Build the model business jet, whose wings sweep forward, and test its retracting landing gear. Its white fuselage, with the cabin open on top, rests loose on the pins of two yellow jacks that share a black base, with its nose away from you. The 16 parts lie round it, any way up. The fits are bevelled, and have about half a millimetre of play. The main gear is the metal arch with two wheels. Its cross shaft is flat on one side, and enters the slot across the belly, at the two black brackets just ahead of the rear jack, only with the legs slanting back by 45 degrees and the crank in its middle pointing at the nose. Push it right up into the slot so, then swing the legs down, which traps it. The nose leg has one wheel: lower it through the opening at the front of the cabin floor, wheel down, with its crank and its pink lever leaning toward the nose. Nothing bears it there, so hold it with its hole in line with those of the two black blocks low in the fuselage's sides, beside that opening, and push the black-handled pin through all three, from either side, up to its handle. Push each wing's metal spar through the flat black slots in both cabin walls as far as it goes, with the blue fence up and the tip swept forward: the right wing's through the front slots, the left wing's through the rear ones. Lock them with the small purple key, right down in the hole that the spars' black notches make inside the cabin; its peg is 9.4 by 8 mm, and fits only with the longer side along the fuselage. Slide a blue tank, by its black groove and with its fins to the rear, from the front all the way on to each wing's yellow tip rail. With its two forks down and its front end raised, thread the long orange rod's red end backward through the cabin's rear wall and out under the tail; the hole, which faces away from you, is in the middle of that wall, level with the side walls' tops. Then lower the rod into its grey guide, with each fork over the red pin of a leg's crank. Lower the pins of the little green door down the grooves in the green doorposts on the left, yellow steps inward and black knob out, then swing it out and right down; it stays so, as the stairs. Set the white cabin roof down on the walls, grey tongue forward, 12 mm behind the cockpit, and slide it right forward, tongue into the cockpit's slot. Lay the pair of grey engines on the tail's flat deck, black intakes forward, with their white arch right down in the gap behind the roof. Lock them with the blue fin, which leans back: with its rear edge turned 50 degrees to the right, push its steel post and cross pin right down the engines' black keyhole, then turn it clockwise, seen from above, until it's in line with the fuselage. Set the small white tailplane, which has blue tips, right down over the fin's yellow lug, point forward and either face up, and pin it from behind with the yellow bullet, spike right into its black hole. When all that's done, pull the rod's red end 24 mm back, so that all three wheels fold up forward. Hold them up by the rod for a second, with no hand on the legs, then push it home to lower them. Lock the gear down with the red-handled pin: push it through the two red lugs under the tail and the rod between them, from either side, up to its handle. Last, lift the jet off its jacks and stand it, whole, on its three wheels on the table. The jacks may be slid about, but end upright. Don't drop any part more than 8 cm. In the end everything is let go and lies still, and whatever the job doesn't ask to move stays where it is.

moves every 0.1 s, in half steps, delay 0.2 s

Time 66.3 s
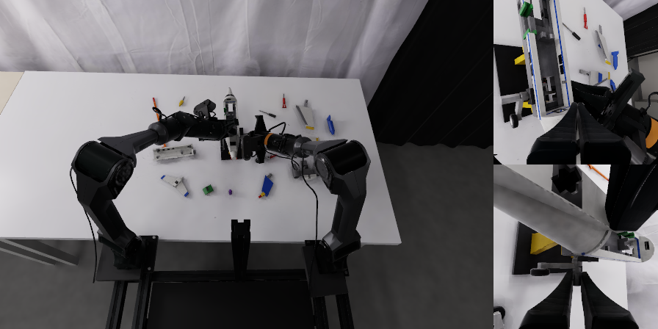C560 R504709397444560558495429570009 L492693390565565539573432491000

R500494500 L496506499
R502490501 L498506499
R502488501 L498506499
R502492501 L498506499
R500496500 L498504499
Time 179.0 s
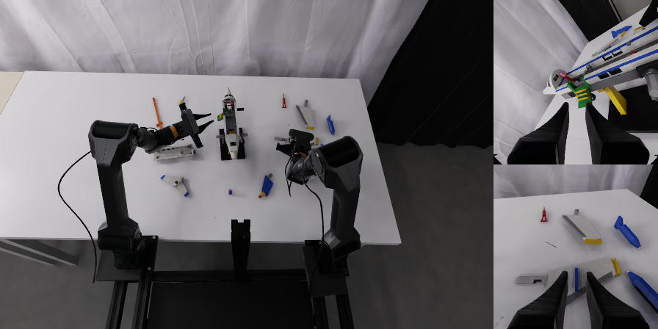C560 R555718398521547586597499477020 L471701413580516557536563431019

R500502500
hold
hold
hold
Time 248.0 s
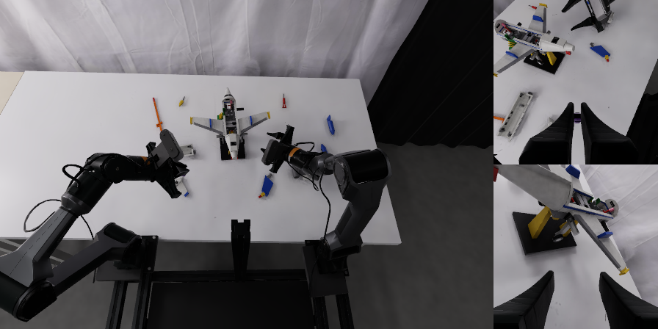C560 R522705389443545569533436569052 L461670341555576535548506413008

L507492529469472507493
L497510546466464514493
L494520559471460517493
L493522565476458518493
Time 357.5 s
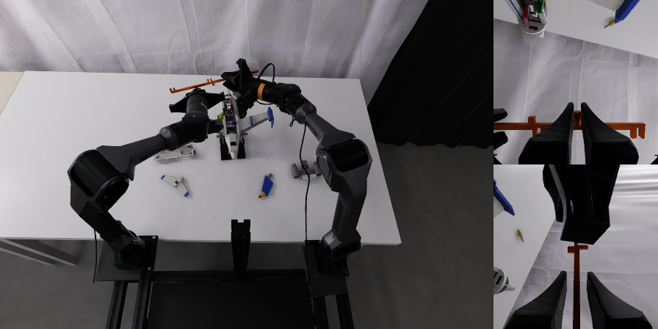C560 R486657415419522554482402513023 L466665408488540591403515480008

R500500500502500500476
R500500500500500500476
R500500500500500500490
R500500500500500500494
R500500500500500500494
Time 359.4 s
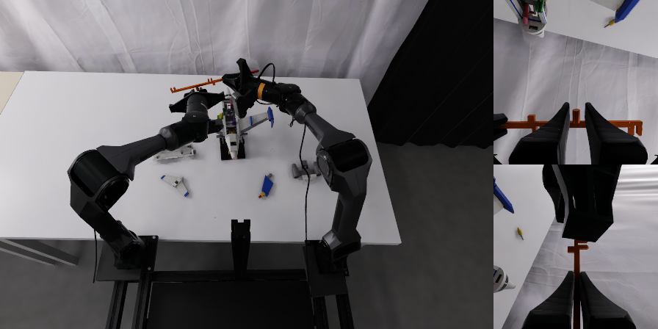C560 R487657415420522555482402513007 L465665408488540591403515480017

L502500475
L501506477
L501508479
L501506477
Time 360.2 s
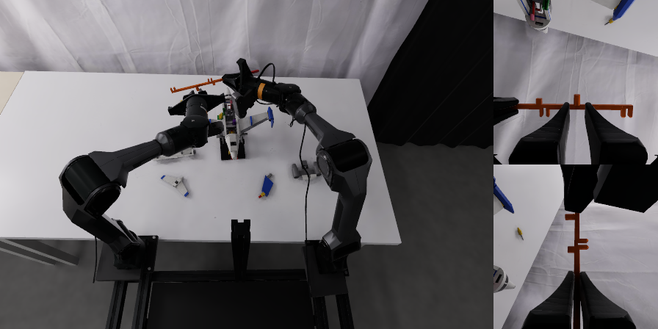C560 R487657415420522555482402513007 L466661402488538592403517480017

L500510490
L499512494
L501512494
L501512494
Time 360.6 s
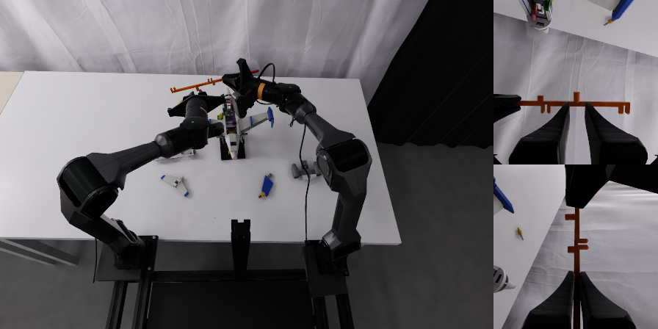C560 R487657415420522555482402513007 L466660401488538592403517480017

L501512494
L499510496
L500506498
hold
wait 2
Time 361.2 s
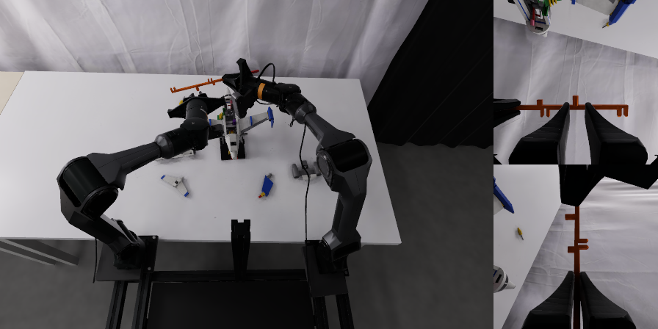C560 R487657415420522555482402513007 L466661401487539591403515480017

R505480511502508508494 L496510499497492486500
R512460524503514514494 L491520498492484473500
R523440536503524520494 L487526497490478465500
R531426544504530524494 L485526499491474461500
R529434536503528522494 L488520503494478466500
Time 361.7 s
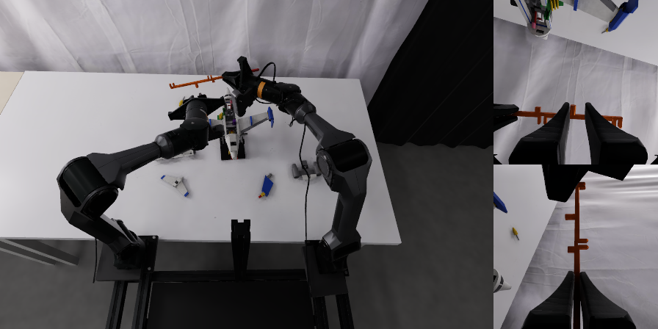C560 R487653417421517559488402513007 L466664399487544589406523475017

R535426535502530524494 L489518505494476466500
R539420534500530527494 L489520505494474465500
R535430527501526522494 L491518506493478471500
R541428523500526525494 L491522506493476469500
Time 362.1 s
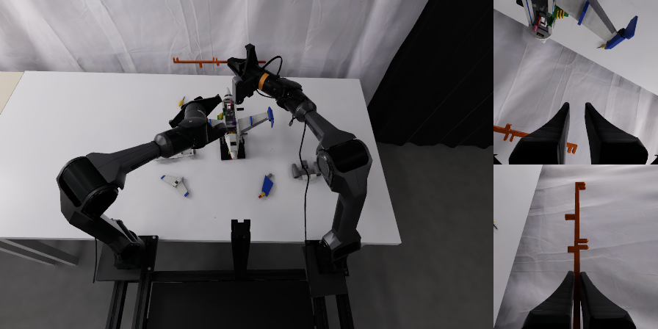C560 R493644425432507573505401515007 L464667399484551585417539461017

R547426524496530528494 L493526504492472465500
R537440516497522521494 L493520506493478473500
R543440514493524524494 L495522505495476470500
R546440514490526527494 L495524503494472466500
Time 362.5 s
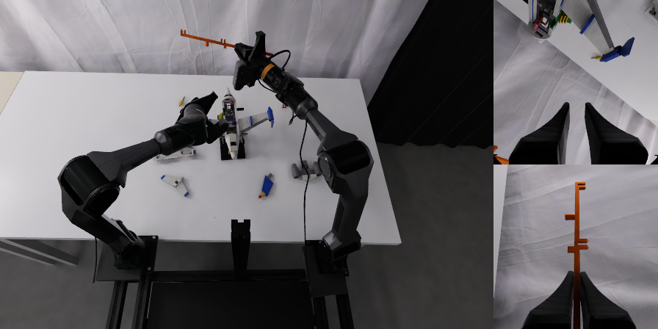C560 R499636430443501582520403516007 L463670398483557580428549450017

R552440512485528532494 L495526503493468461500
R553440508482528535494 L494528501490466457500
R548446501478524538494 L496528501490464457500
R542454496476520539494 L498528500490462457500
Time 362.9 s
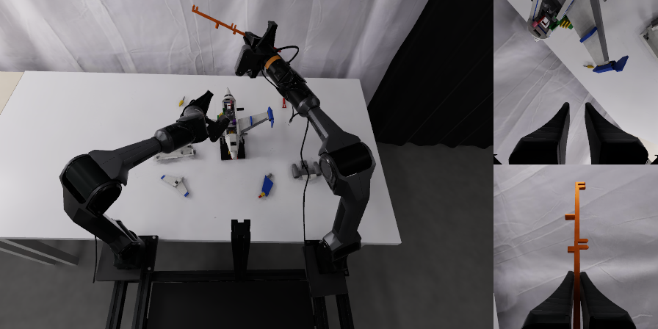C560 R506630432455501589537409520007 L462673397482563576444557439017

R532460488474516537494 L500528500492462459500
R524466482471512540494 L500528500492462459500
R512470472469506540494 L502526500490462459500
R502470467468500539494 L502526500490462459500
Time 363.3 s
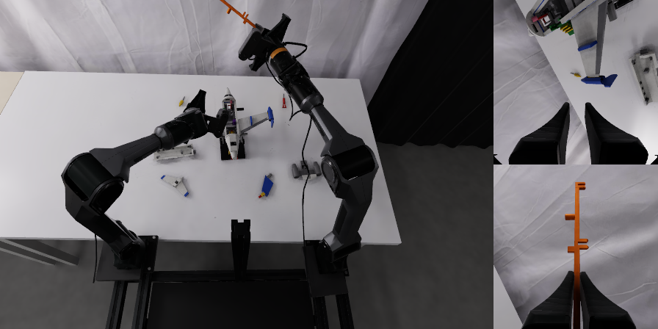C560 R511625432465508593560425529007 L461678396483572567473563427017

R488472460470494536494 L504524499490460459500
R479470454469488534494 L506524501491460461500
R468468446471484534494 L508522500491460461500
R461464439473480531494 L508522500491460461500
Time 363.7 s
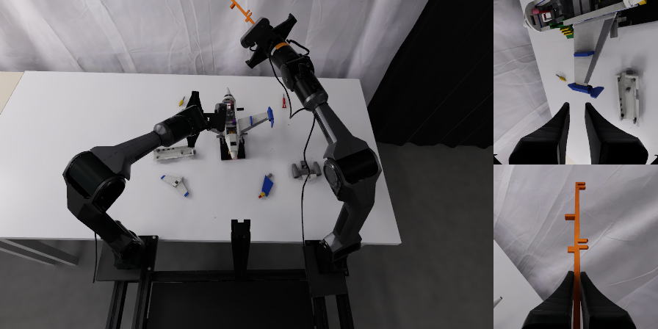C560 R510623427462517591572444541007 L461681394485578561498561421017

R455460433474474531494 L508522500491458461500
R452454427476472530494 L510520500491458461500
R451450423480468529494 L511518502491458463500
R452448421482468529494 L513516501492460465500
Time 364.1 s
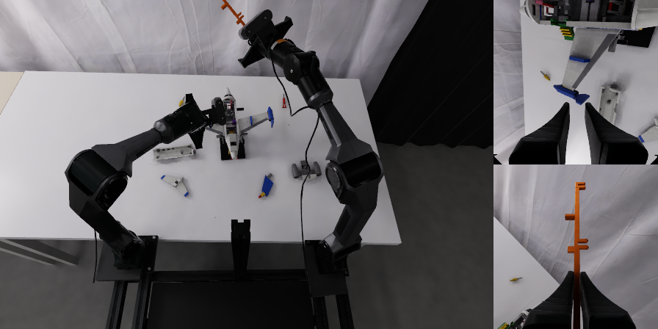C560 R501619417445524580574469560007 L462685392489585552529553420017

R465456439489476521494 L509512504493470473500
R475470448487484522494 L509512504493468473500
R481482455480490527494 L511512503491464471500
R492508475472502529494 L515512505490460465500
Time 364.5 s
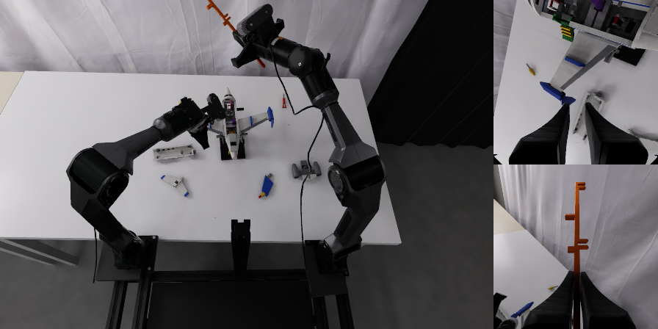C560 R495614408433523570569486571007 L463687391493588547549544425017

R503530495468512528494 L517512504489458464500
R521550518467524526494 L517512504489456464500
R533556533471534524494 L519512504488456466500
R542558537476538520494 L520510506488456466500
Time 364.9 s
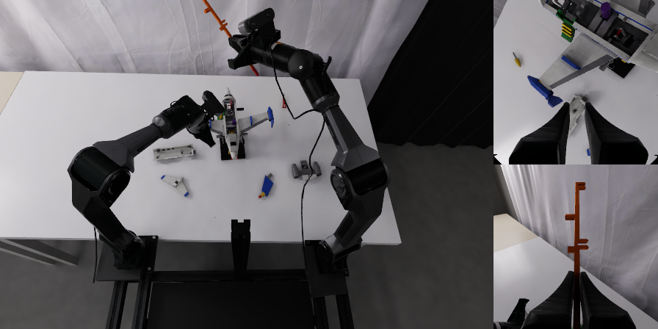C560 R494621407433527569573511567007 L465689389500592540571528435017

R548558536480540519494 L520508506488458466500
R536534522489528513494 L512506507492468475500
R535534518492528516494 L514504507492468475500
R537540518492530518494 L516504508490466476500
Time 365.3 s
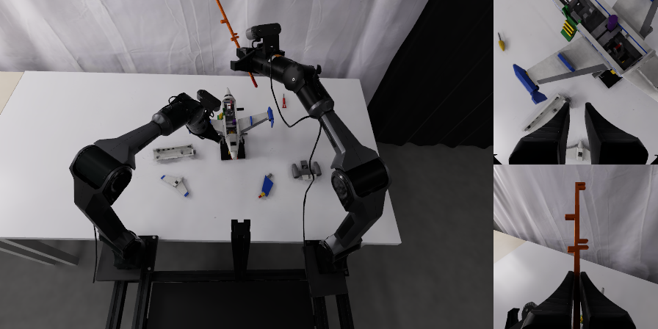C560 R500632412444532576582527550007 L468690388506594535584514447017

R532532513495524515494 L513502511493470479500
R533540510494524518494 L515502511491468478500
R536546506495526522494 L517502510490466474500
R530532503498522519494 L513502511491472478500
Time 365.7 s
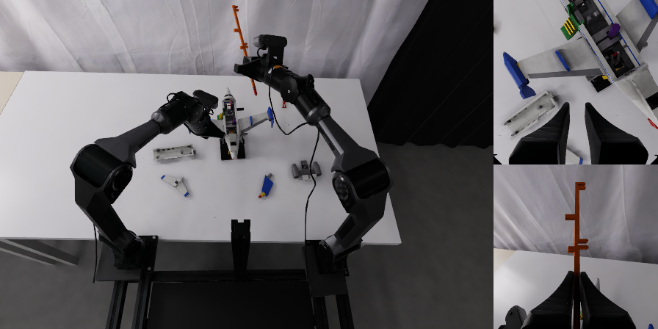C560 R504642414453533582586539534006 L470691387511594531592502462017

R526538496497520523494 L515502511491470478500
R524544488498518527494 L517500510490466476500
R520534489500514525494 L515500511491470480500
R514538480499510529494 L515498513489468478505
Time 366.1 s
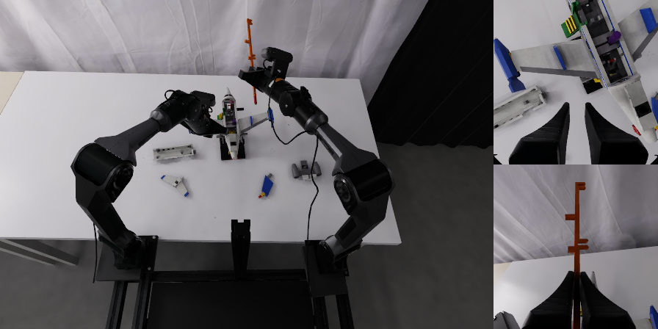C560 R508652413459533585583552520006 L472691387518595527596489476017

R507542470498508535494 L518498514488466476505
R503530470499504531494 L513498513489470480500
R495532462497498532494 L515498513489470478500
R489532453495494532494 L518498514488468476500
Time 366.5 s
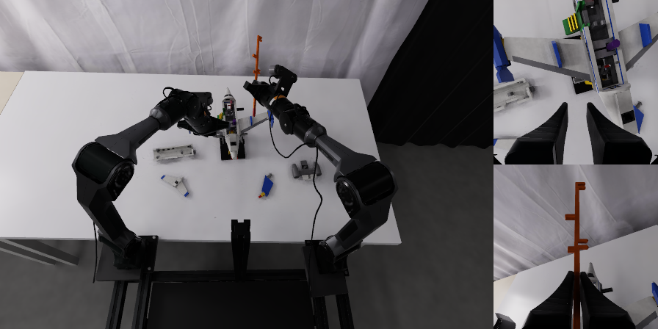C560 R510662409459531586574567511006 L475691386523594524597478491022

R488524458499492529494 L514498515489470480500
R484528450495490530494 L516496515489468478500
R480528443493486530494 L518494516486466477500
R482520449494488526494 L514494517489470480500
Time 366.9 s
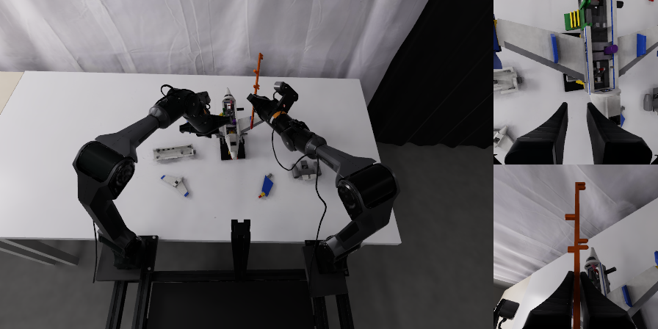C560 R509670402453529583561579507006 L477691386530593521594468507022

R480522443490484527494 L516492517487470479500
R478524435488482528494 L516492517486468477500
R480518443489484523494 L514494517487472480500
R480518443489484521494 L517492519485468479500
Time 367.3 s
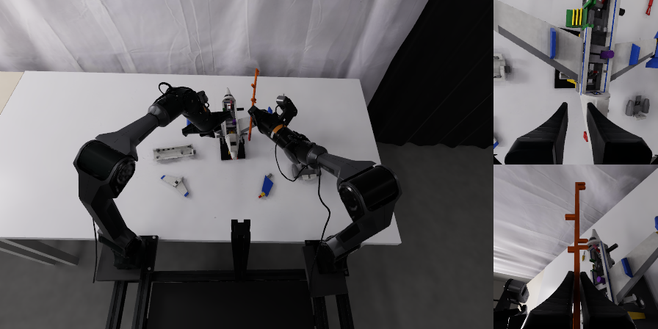C560 R507676393444528578547588502006 L480689386537591519588459524022

R480516443489484523494 L519490520482464476500
R483508455494488518494 L521486520479460472500
R487498472498490509494 L521484520478458470500
R492490485503494503494 L522484522476458471500
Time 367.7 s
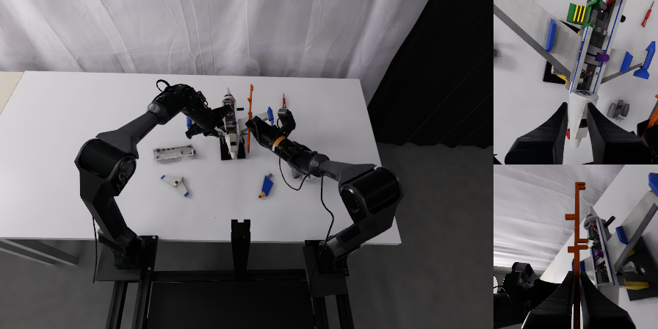C560 R505681386438528573538592497006 L482688387543589518579454540022

R494486491506494501494 L522482522476458471500
R496488493506496501494 L520480524476458469500
R496488493506496501494 L520480524474460469500
R496490493506496499494 L519478528474460469500
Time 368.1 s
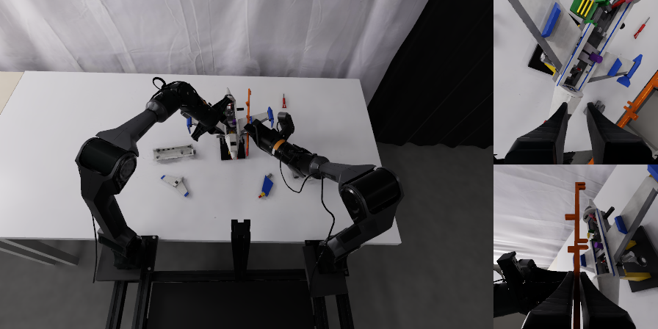C560 R504680385437528572537593496006 L486685388552584516561450561022

R497496497 L519476528474460469500
L517476529472462470500
L517474529472462470500
L515472529472462470500
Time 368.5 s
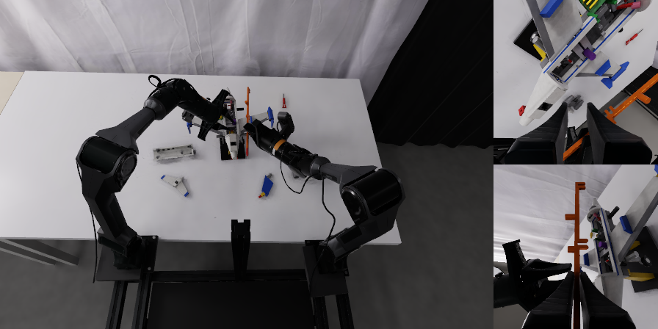C560 R504679385436526572537593499006 L490682390562577517539452578022

L515472529470462470500
L514470532470464468500
L512470532470464468500
L510470533470466468500
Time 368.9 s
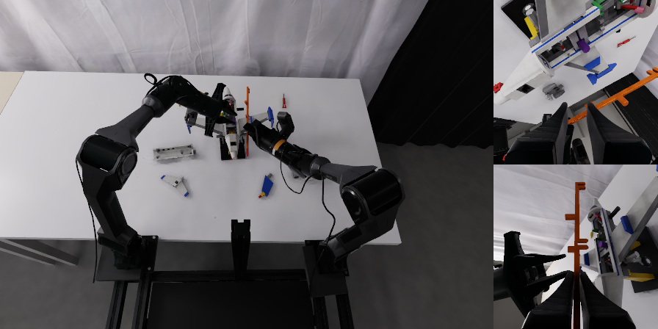C560 R504679385435526572537593500006 L493677393571568518514462591022

L510468535470466468500
L508466535467466467500
L508464535467466467500
L506464535467468467500
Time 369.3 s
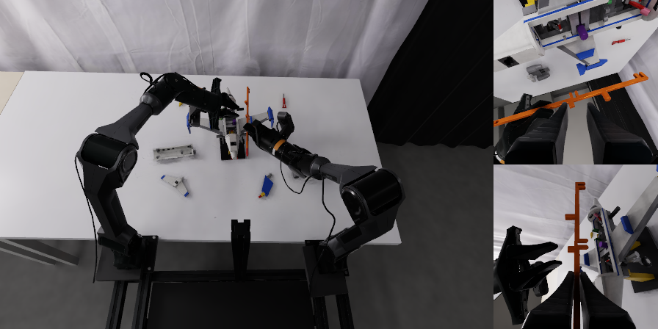C560 R504679385435526572537593500006 L496672396578559520492477597022

L505462536467470467500
L501472539465470465500
L501480539465470465500
L498498533473476474500
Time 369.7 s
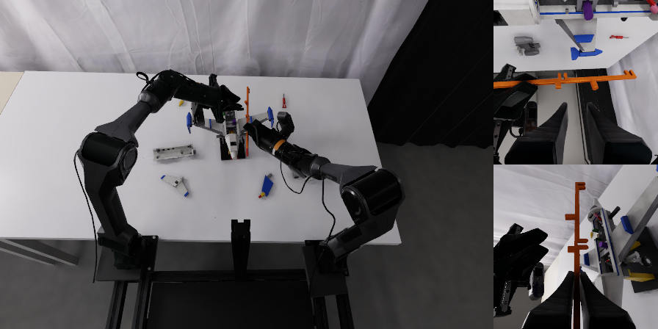C560 R504679385435526572537593500006 L497666400584549523475497597022

L496512528481482482500
L493524524487486489500
L492528525490488492500
L492528525490488494500
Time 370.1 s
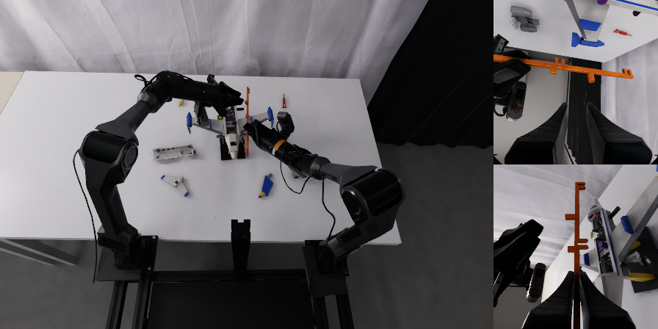C560 R504679385435526572537593500006 L498666401587543524470509595022

L490526527492488494500
L490524525492488494500
L489520523495490497500
L491516521498492499500
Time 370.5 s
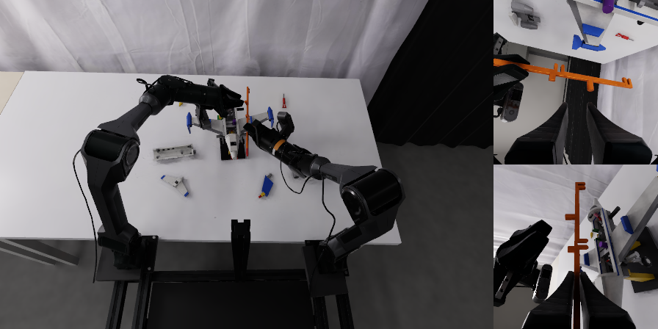C560 R504679385435526572537593500006 L498669402588541525467514593022

L490512519498494499500
L490510519498492499500
L490510519498492500500
L492510516498494500500
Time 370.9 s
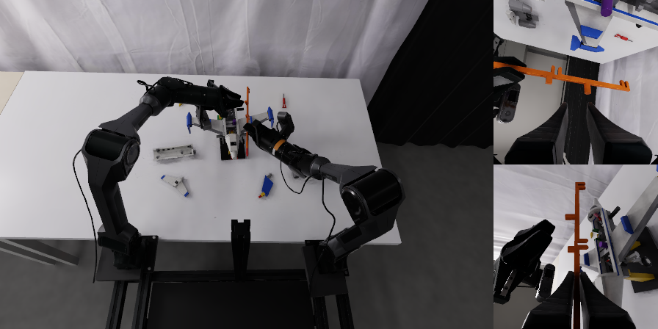C560 R504679385435526572537593500006 L498669403588540526466514593022

L491508514
L495506512
L498500507
L501498504
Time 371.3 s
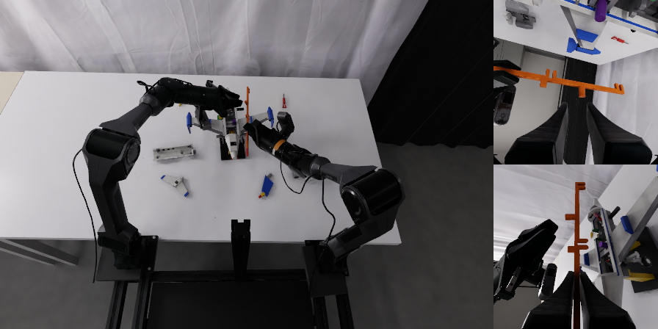C560 R504679385435526572537593500006 L497671404587541527464515592022

L500496502
L500496502
L502496500
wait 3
L511502503
L520506507
L525510508
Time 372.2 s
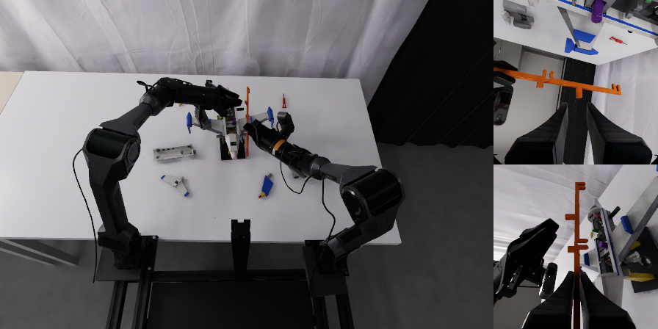C560 R504679385435526572537593500006 L497671405587541528464515592022

L528512504500500500500
L527510502
L520506499
L518506500
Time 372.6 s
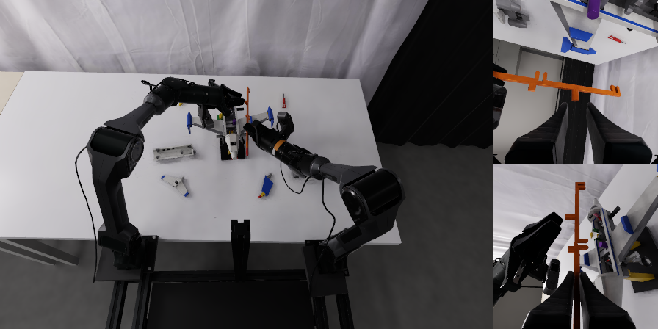C560 R504679385435526572537593500006 L500673407587541529463514592022

L518506500
L521508501
L521508501500500500500
L516506498
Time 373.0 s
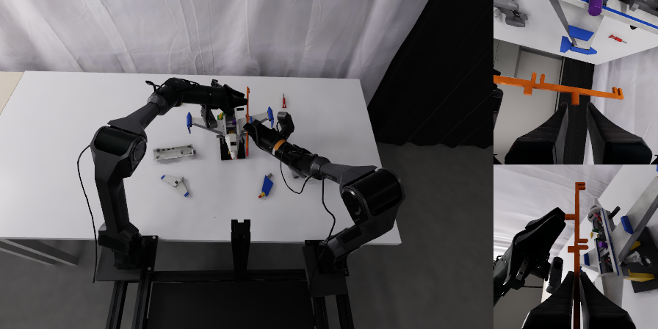C560 R504679385435526572537593500006 L502673408587541529463514592022

L512502497
L507500496
L507502494
L507502494
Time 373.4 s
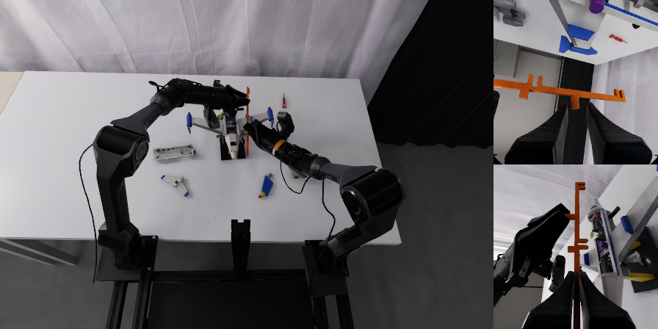C560 R504679385435526572537593500006 L503674408587541529463514592022

L507502494
L505502495
L503502497
hold
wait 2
